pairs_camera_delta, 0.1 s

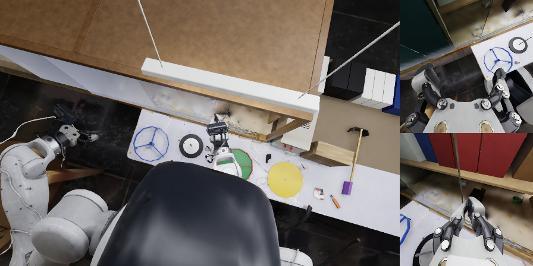R 62 -71 911, -17 -93 31, 99 -17 3, 0. L -414 -40 833, 48 -52 70, 79 61 -9, 120. Camera 1027, 0 -18 -98

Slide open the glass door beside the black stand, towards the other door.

R: position x=-37 y=-9 z=+0 rotation rx=+0.0 ry=-0.5 rz=-2.7
